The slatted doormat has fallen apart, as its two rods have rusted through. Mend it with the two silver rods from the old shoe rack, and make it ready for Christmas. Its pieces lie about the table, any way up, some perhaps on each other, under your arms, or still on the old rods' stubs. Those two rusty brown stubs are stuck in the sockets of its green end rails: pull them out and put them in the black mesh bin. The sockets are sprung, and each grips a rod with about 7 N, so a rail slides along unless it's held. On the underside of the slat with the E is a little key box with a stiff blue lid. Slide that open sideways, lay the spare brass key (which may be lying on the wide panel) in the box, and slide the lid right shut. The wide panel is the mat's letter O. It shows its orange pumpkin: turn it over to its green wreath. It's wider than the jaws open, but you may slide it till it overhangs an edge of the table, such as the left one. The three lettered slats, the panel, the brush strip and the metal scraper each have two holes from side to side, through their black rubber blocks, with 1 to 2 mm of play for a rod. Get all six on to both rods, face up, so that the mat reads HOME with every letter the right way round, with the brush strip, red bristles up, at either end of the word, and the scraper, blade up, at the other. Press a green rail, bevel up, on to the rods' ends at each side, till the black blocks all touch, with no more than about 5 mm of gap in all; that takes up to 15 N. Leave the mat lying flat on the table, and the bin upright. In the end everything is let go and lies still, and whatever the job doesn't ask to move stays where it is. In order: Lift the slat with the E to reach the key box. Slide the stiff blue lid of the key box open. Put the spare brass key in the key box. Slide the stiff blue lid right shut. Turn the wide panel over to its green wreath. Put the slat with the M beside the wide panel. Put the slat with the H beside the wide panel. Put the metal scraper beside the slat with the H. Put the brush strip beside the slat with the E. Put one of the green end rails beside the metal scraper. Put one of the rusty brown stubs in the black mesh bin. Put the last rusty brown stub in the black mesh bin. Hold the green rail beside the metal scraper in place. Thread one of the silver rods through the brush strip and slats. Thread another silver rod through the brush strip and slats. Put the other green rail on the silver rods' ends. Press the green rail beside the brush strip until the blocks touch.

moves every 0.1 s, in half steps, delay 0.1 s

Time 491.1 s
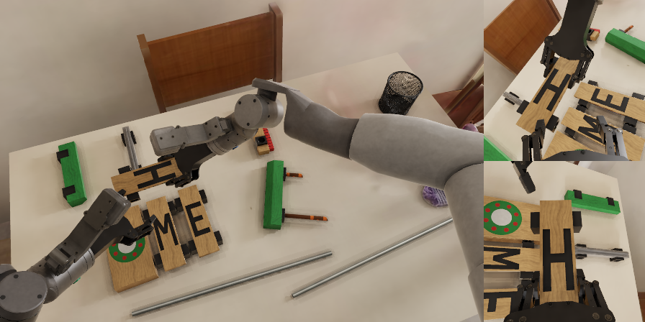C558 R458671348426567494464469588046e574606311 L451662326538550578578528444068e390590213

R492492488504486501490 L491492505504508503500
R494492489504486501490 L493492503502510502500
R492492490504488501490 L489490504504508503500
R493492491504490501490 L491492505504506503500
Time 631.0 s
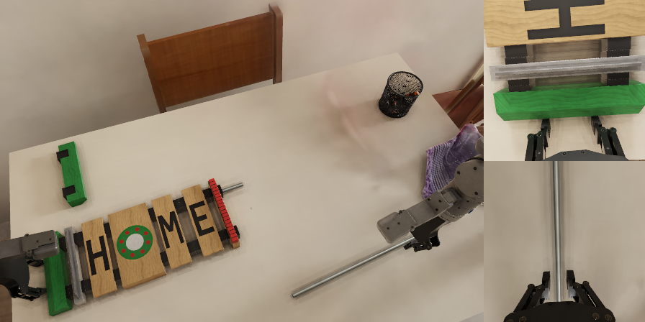C558 R586693317484598493459500591022e636592262 L394700301522597512536503407055e391604220

R500516500
R500516500
R502514500
R502512500
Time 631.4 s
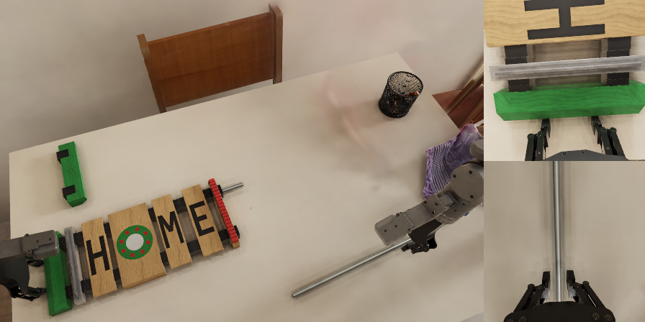C558 R585696317484598493458500591022e636592264 L394700301522597512536503407055e391604220

R502512500
R502510500
R502510500
R500510502
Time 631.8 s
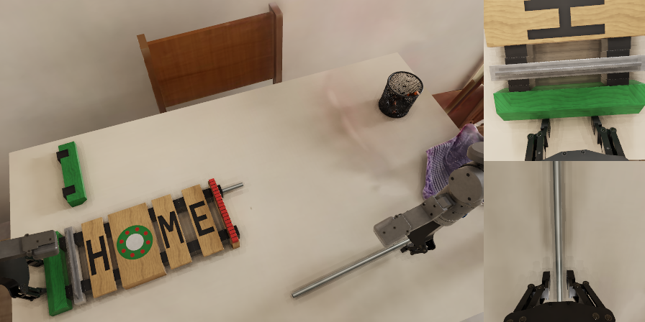C558 R586698317484598493459500591022e636592265 L394700301522597512536503407055e391604220

R500510502
R502510500
R502512500
R500512500
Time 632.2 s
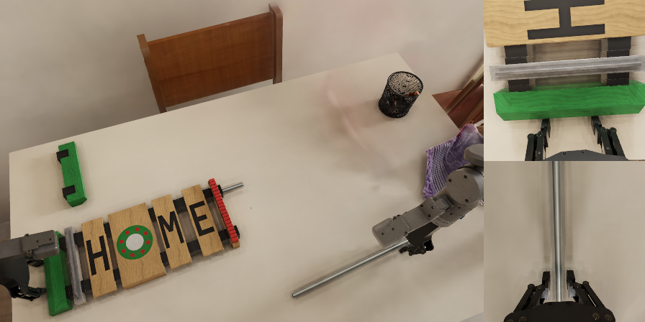C558 R586700317484598493458500591022e635593266 L394700301522597512536503407055e391604220

R500510500
R502510500
R502508500
R500504500
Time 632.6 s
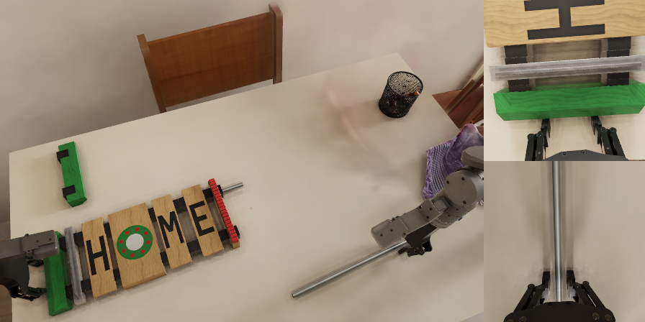C558 R586701317484598493458500591022e635593267 L394700301522597512536503407055e391604220

R500504500
R500504500
R500504500
R500504500
R500504500
R500504500
R500504500
R500504500500500498479
R500504500500500498479
R500502500500500500490
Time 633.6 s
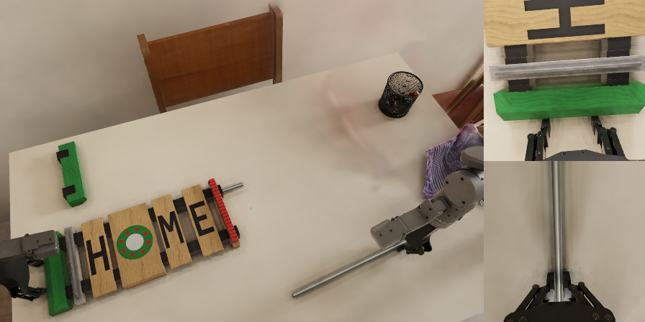C558 R586702317484598493459500591011e635593267 L394700301522597512536503407055e391604220

R500502498500500500493
R500502498500500500493
R500502500500500500493
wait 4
R500480498
R500458498
R497434508
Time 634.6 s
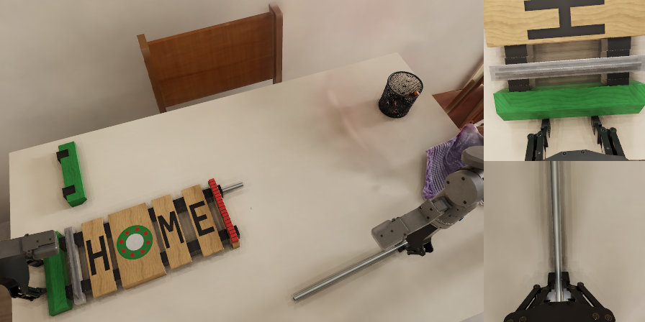C558 R586700316485598492458501591009e635593266 L394700301522597512536503407055e391604220

R494422513
R488412524
R481404529
R470406544504502503493
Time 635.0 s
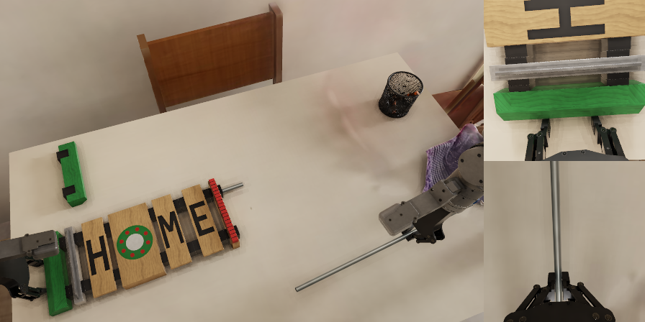C558 R585686318485598491458502591009e637592262 L394700301522597512536503407055e391604220

R462412554
R469446548502502500493
R477478537
R483492526500504500493
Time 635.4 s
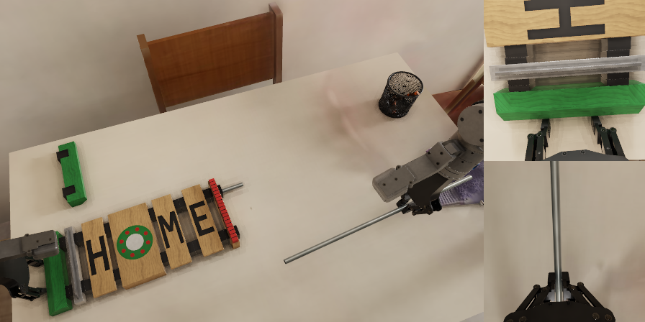C558 R578670327484598492459501591009e635592267 L394700301522597512536503407055e391604220

R483490526
R483490526
R483492528
R483492526
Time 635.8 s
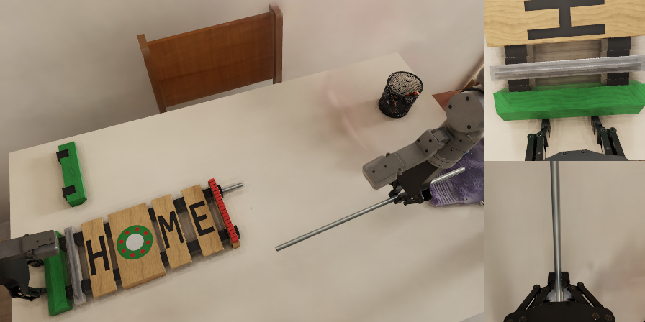C558 R575669331484598492460501592009e632591273 L394700301522597512536503407055e391604220

R489492516
R489500516502502500493
R486506520
R484510522500502500493
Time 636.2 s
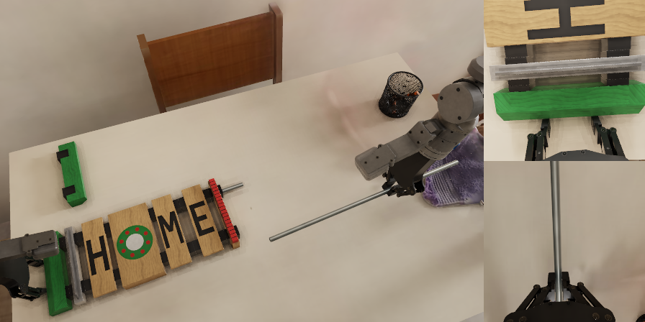C558 R572669335484598493461500592009e630591277 L394700301522597512536503407055e391604220

R484512522
R484510524500504500493
R484510524
R484510522
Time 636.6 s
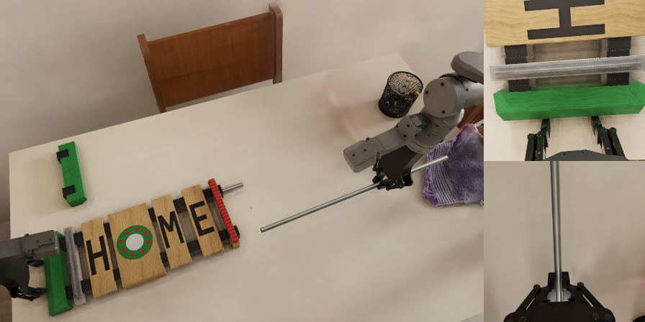C558 R569671340484598494462500593009e627591281 L394700301522597512536503407055e391604220

R492508513
R494514511e487486514
R492520513e485484518
R493520515
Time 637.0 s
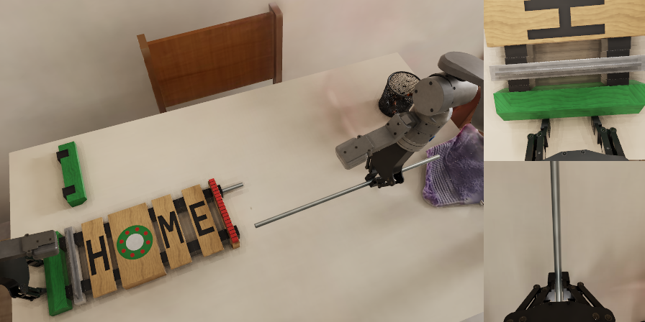C558 R567674342483598493463500593009e625590285 L394700301522597512536503407055e391604220

R491522515
R492524513
R492524513
R492526513498502500493
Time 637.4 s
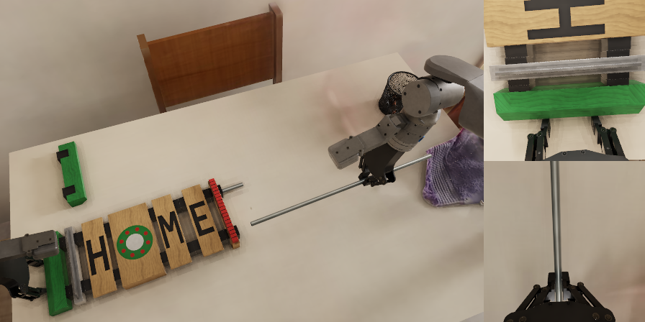C558 R565677345484598494462499593009e622589288 L394700301522597512536503407055e391604220

R495516507
R497518506e490490510
R497524508e488490512
R498524510
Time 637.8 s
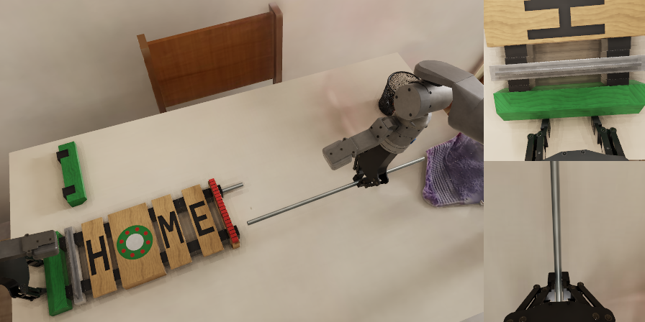C558 R563682347483598493463500593009e619589291 L394700301522597512536503407055e391604220

R497522508
R497522506
R497520506
R497518506
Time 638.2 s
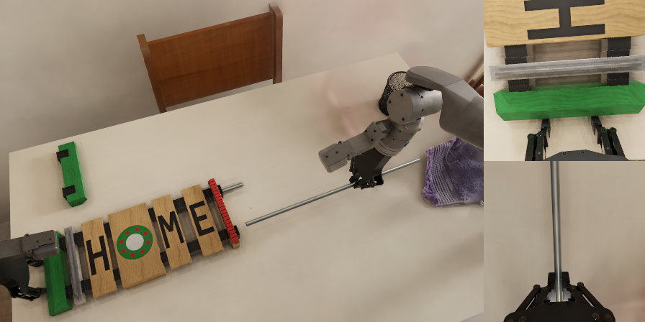C558 R563687348484598493463500593009e617590293 L394700301522597512536503407055e391604220

R497516504
R497514504
R497512504
R500512502
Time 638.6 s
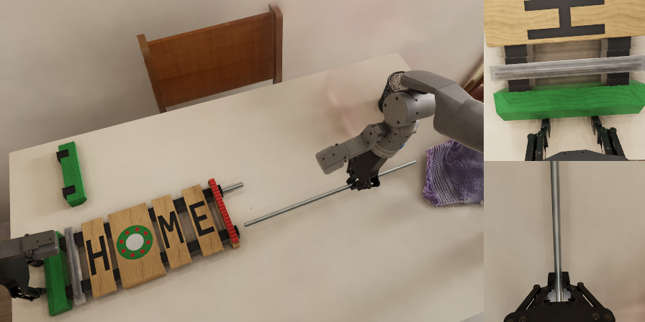C558 R562690349484598493463500593009e615590295 L394700301522597512536503407055e391604220

R500512502e493492505
R500510502e493490505
R501506504
R501506504
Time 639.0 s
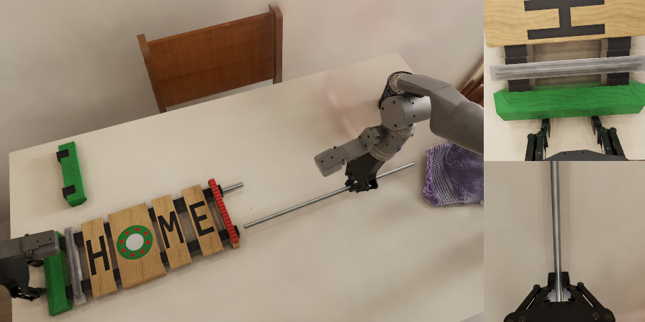C558 R562692349484598493463500593009e614590296 L394700301522597512536503407055e391604220

R500508502
R500510500
R500510500
R500510502
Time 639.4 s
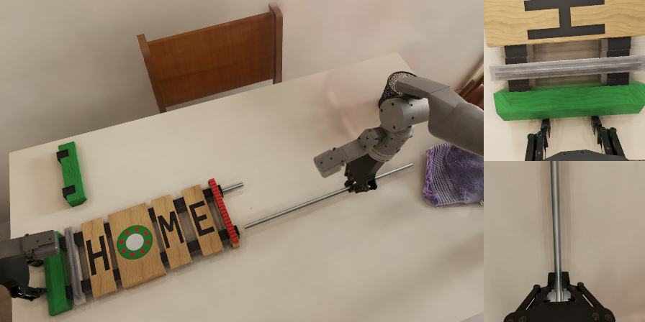C558 R562694349484598493463500593009e613590296 L394700301522597512536503407055e391604220

R500510502
R500508502
R500508502
R500506502
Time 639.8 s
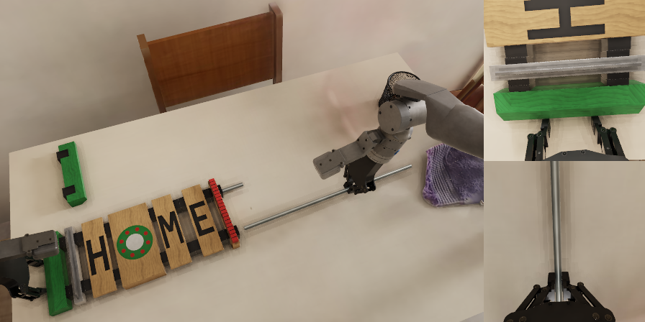C558 R562696350484598493463500593009e613591297 L394700301522597512536503407055e391604220

hold
hold
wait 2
R496504499
R494506499
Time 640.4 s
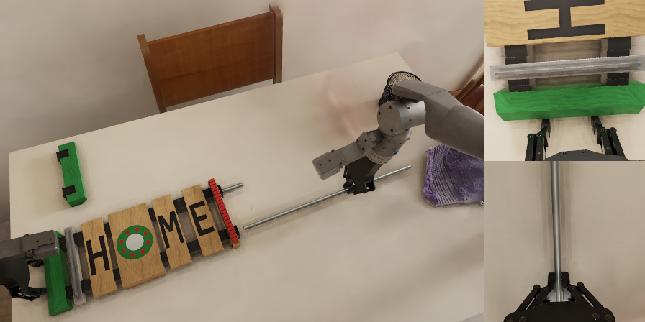C558 R562696350484598493463500593009e612591297 L394700301522597512536503407055e391604220

R494506497500502500493
R494506497
R492506497
R490506496
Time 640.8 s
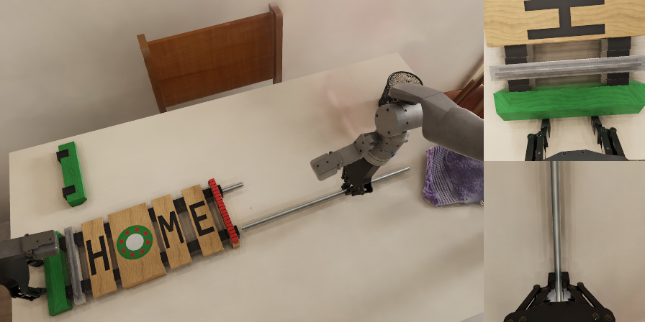C558 R561698350484598494464500593008e612592298 L394700301522597512536503407055e391604220

R492504497
R492504497
R490506496
R491506494
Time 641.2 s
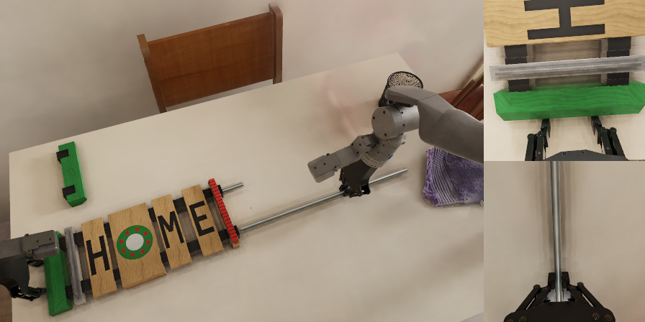C558 R560699349484598494464500593008e611592298 L394700301522597512536503407055e391604220

R492502497
R492500497
R490500496
R489498496
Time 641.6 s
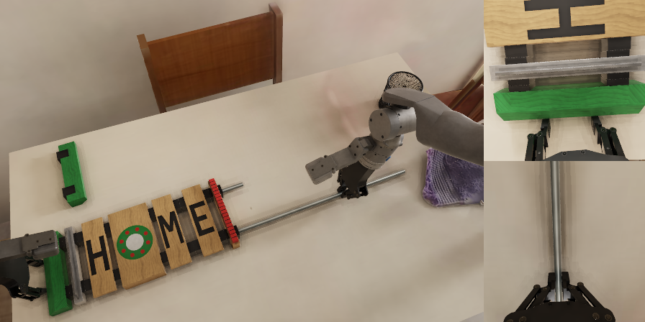C558 R559700349484598494464500593008e611593298 L394700301522597512536503407055e391604220

R487498496
R487498496
R489498496
R489498496
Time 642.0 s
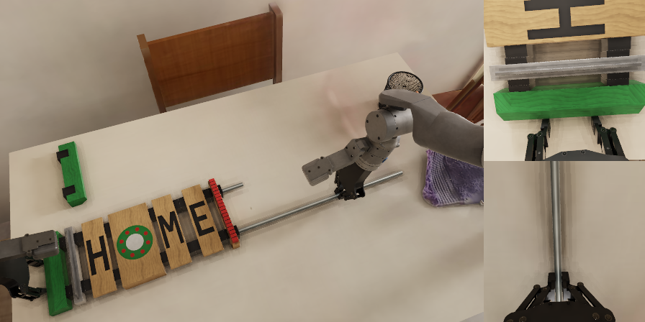C558 R557700348484598493464500593008e610593299 L394700301522597512536503407055e391604220

R489498496
R487498496
R488498498
R488498498
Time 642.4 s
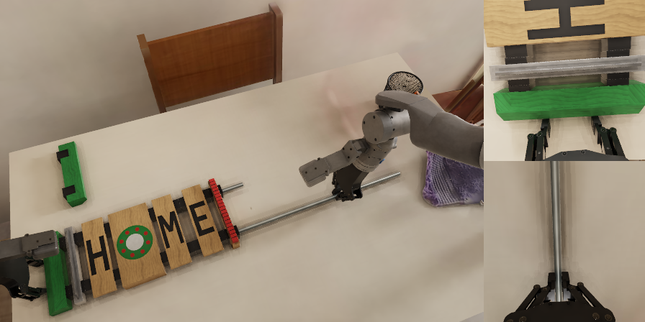C558 R555700347484598493464500593008e610593299 L394700301522597512536503407055e391604220

R492498499
R496498497
hold
hold
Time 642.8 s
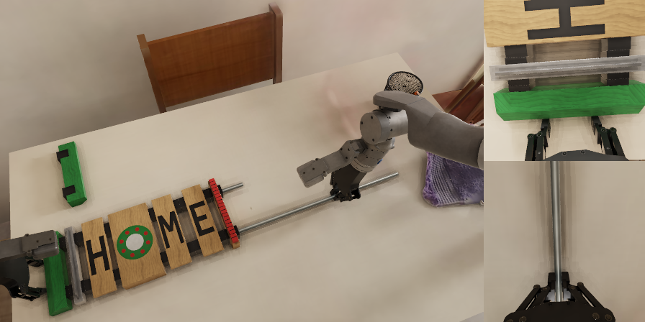C558 R554700347484598493464500593009e610593299 L394700301522597512536503407055e391604220

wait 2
R489500496
R477500492
R479500492
R479500492
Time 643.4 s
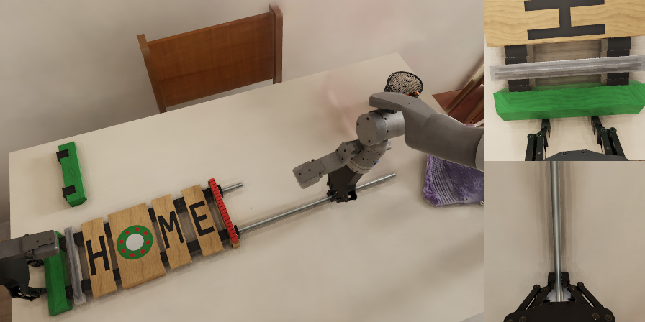C558 R552699346484598494464500593009e609593300 L394700301522597512536503407055e391604220

R475500490
R469500489
R471500489
R471500489
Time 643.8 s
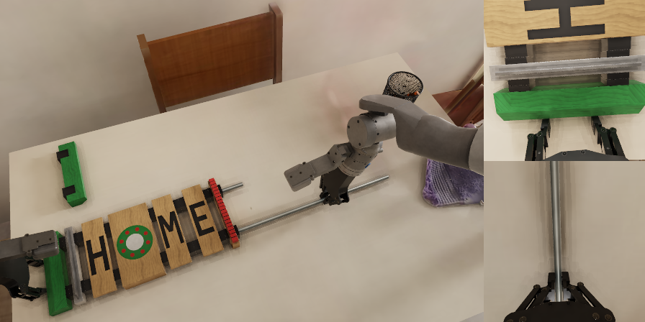C558 R547699344484598494464500593009e607593301 L394700301522597512536503407055e391604220

R472500487
R472502487
R471502489
R472500487
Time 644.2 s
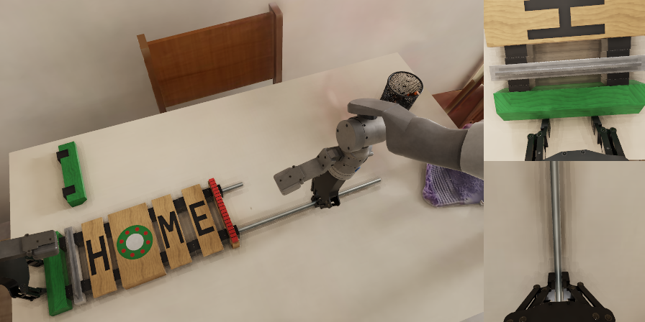C558 R542699342484598494464500593009e605593302 L394700301522597512536503407055e391604220

R470500487
R470500487
R472500487
R472502487
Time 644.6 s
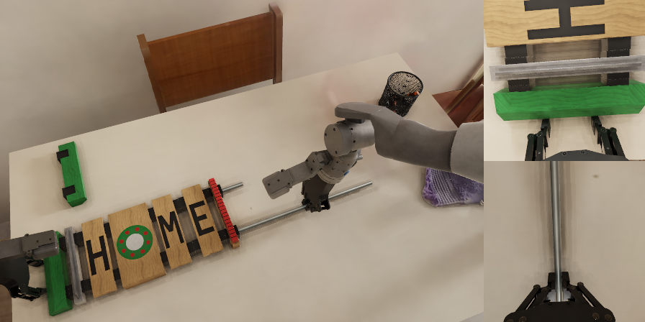C558 R536699340484598494464500593009e603593304 L394700301522597512536503407055e391604220

R470502487
R470500487
R471500489
R471500489
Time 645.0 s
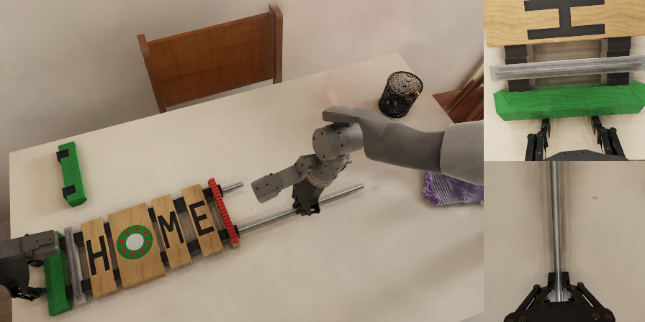C558 R531699338484598494464500593009e600594305 L394700301522597512536503407055e391604220

R472500487
R470502487
R472502487
R472500487
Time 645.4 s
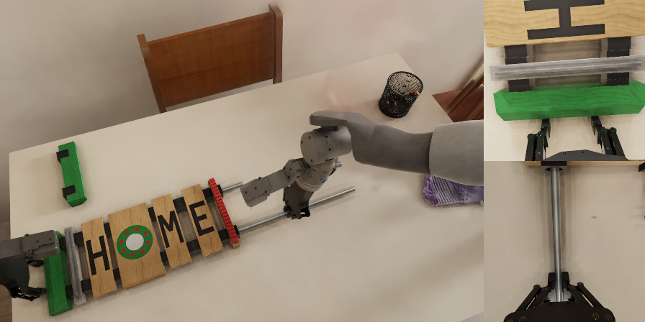C558 R525699336484598494464500593008e597595306 L394700301522597512536503407055e391604220

R472500487
R470500487
R472502487
R472502487
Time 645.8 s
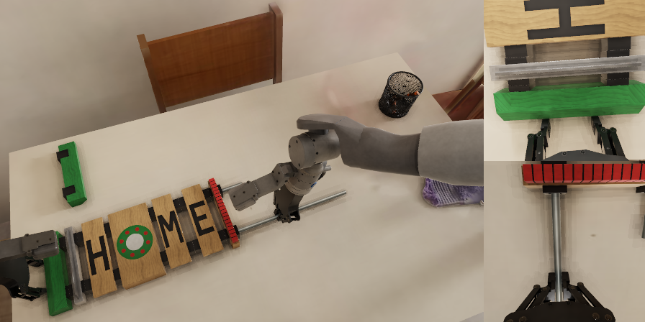C558 R520699334484598494464500593009e594595308 L394700301522597512536503407055e391604220

R472500487
R472500487
R471500489
R483502491
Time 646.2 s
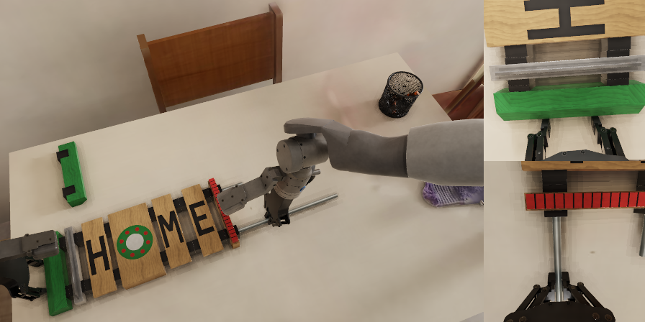C558 R514699332484598494464500593009e591596309 L394700301522597512536503407055e391604220

R485502493
R483502493
R479500492
R483500493
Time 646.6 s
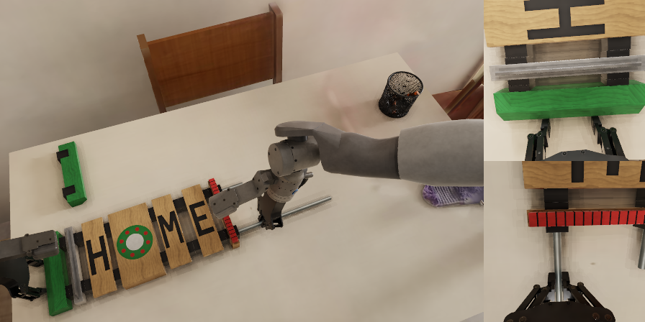C558 R511699330484598494464500593009e588597310 L394700301522597512536503407055e391604220

R485500495
R487502496
R487502496
R489500496
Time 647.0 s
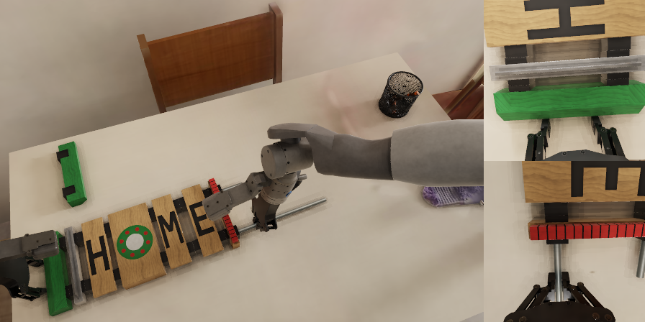C558 R508699329484598494464500593009e586597310 L394700301522597512536503407055e391604220

R490500496
R490500496
R490502496
R490502496
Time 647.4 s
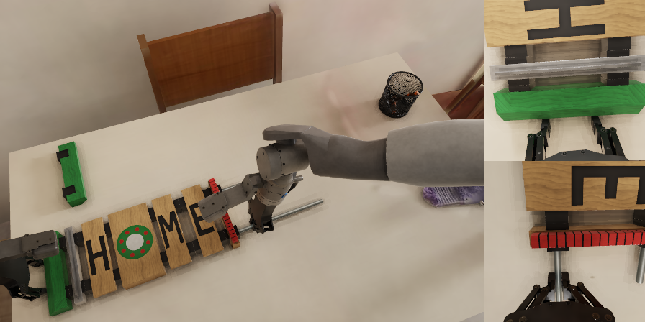C558 R506699328484598494464500593009e585598310 L394700301522597512536503407055e391604220

R490502496
R490500496
R490500496
R490500498
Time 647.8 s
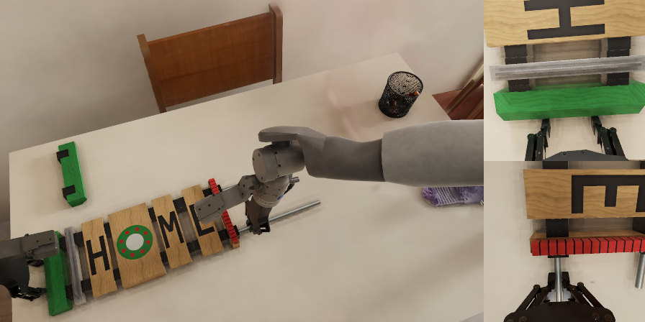C558 R504699328484598494464500593009e583598311 L394700301522597512536503407055e391604220

R490502498
R492502497
R492500497
R494500497
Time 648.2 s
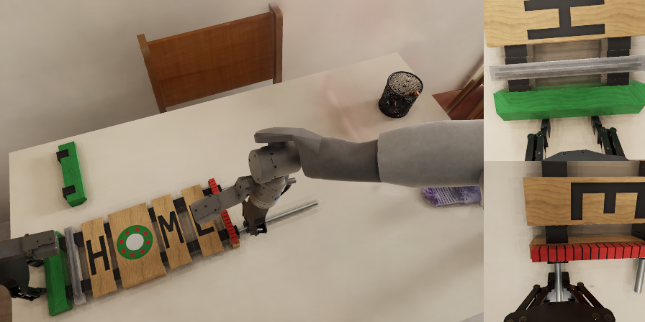C558 R503699327484598494464500593009e582598311 L394700301522597512536503407055e391604220

hold
hold
hold
R500500500500500500514
R500500500502500500513
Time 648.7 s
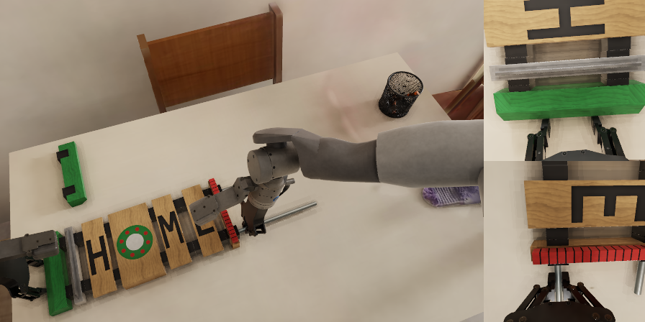C558 R502699327484598494464500593009e582598311 L394700301522597512536503407055e391604220

R500500500502500500509
hold
hold
hold
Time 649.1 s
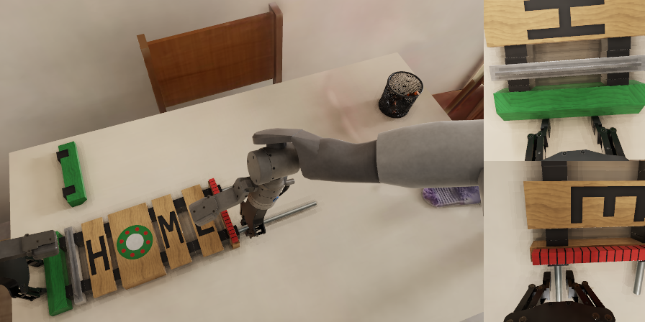C558 R502699327483598494464499593020e582598311 L394700301522597512536503407055e391604220

hold
R511502504
R523502510
R529502511
R521500508
R523500508
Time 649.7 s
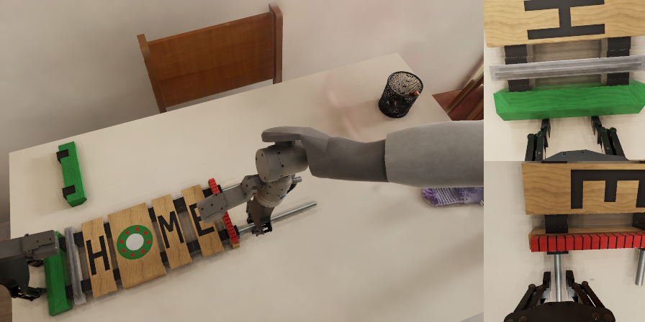C558 R506700328483598494464499593020e585598310 L394700301522597512536503407055e391604220

R527502511
R530502513
R523500508
R523500508
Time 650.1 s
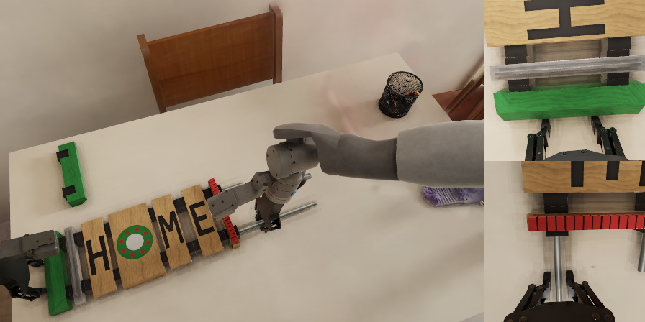C558 R511700330483598494464499593020e589597310 L394700301522597512536503407055e391604220

R527502509
R530502513
R525500510
R525500510
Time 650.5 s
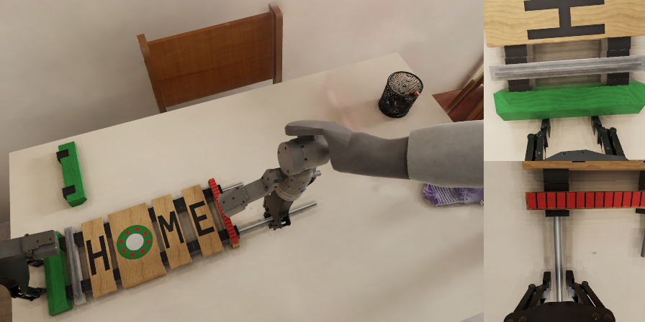C558 R516700332483598494464499593020e592596308 L394700301522597512536503407055e391604220

R527502511
R529502511
R525500510
R525500510
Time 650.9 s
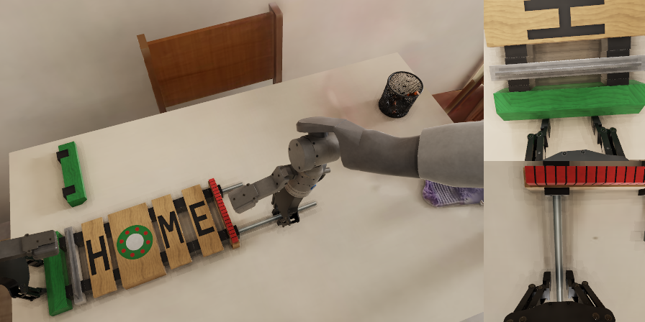C558 R521700334483598494464499593020e595596307 L394700301522597512536503407055e391604220

R526502513
R530502513
R526502513
R526500513
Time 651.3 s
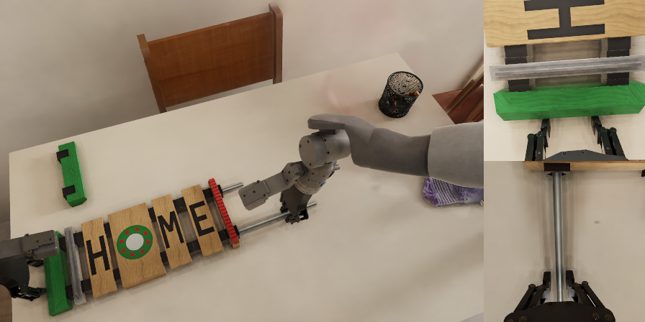C558 R525700336483598494464499593020e598595306 L394700301522597512536503407055e391604220

R528500513
R530502513
R526502513
R526502513
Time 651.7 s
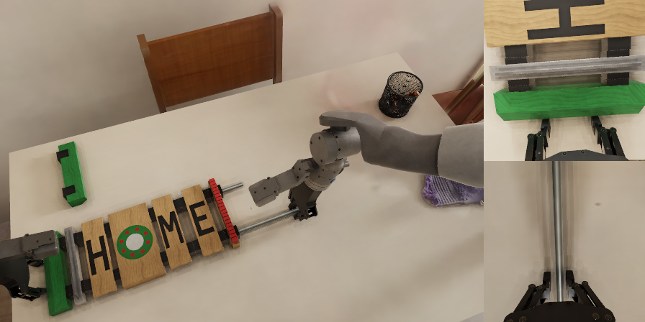C558 R530701337483598494464499593020e600595305 L394700301522597512536503407055e391604220

R528500513
R528500513
R526502513
R525502510
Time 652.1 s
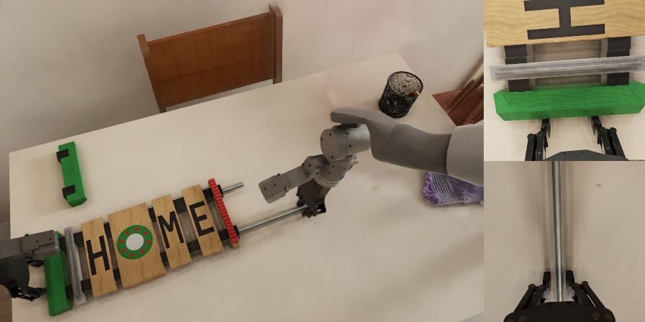C558 R535701339483598494464499593020e603594304 L394700301522597512536503407055e391604220

R523500510
R519500509
R519500509
R517502509
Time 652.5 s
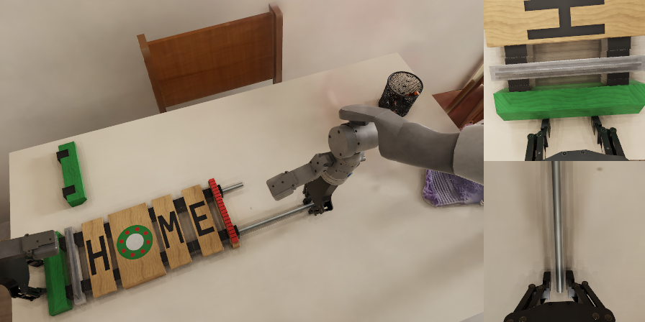C558 R539701341483598494464499593020e604594303 L394700301522597512536503407055e391604220

R515502509
R513500506
R513500504
R513500506
